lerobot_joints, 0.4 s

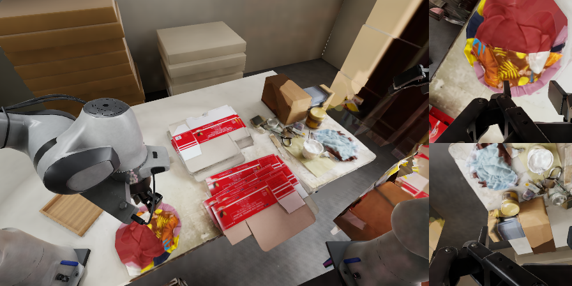R joints -4 -63 -8 -160 -4 126 -10, 347 -532 399, 47 1 -88, -2 100 0, 87. L joints -34 -30 -33 -164 -25 132 -16, 139 192 159, -6 5 -100, 49 87 2, 48. Camera -119 -8 720, 66 -1 -75, -1 -100 0
{"right_j1.pos": -3.7, "right_j2.pos": -63.2, "right_j3.pos": -7.8, "right_j4.pos": -160.3, "right_j5.pos": -3.7, "right_j6.pos": 125.7, "right_j7.pos": -9.5, "right_grip.pos": 99, "left_j1.pos": -33.6, "left_j2.pos": -30.3, "left_j3.pos": -32.8, "left_j4.pos": -164.4, "left_j5.pos": -24.7, "left_j6.pos": 131.6, "left_j7.pos": -16.3, "left_grip.pos": 54}

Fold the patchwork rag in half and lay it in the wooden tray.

{"right_j1.pos": -3.7, "right_j2.pos": -63.2, "right_j3.pos": -7.8, "right_j4.pos": -160.3, "right_j5.pos": -3.7, "right_j6.pos": 125.7, "right_j7.pos": -9.5, "right_grip.pos": 99, "left_j1.pos": -35.7, "left_j2.pos": -21.2, "left_j3.pos": -38.1, "left_j4.pos": -161.7, "left_j5.pos": -27.6, "left_j6.pos": 136.6, "left_j7.pos": -19.1, "left_grip.pos": 48}
